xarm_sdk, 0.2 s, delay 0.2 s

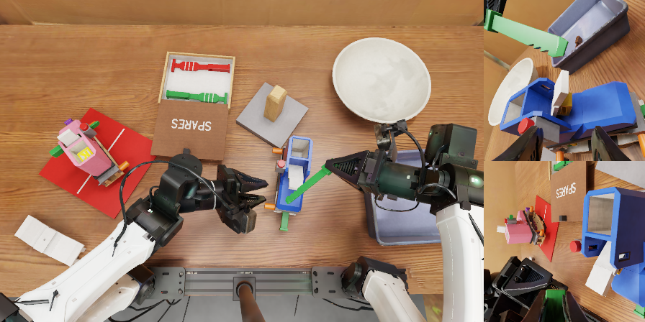R 223 -158 253, 36 79 -50, -9 -50 -86, 11. L 188 -23 184, 15 -93 -32, -73 11 -67, 30. Camera 55 23 816, 30 -1 -95, 0 -100 1
right.set_servo_cartesian([223.0, -158.0, 253.4, -120.1, -6.1, -20.8])
right.set_gripper_position(100)
left.set_servo_cartesian([187.8, -23.5, 184.2, -115.7, -41.8, -153.1])
left.set_gripper_position(258)

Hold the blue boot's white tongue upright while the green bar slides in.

right.set_servo_cartesian([218.3, -166.2, 249.2, -122.0, 0.1, -24.7])
right.set_gripper_position(0)
left.set_servo_cartesian([188.0, -27.5, 182.1, -110.7, -33.8, -154.1])
left.set_gripper_position(263)
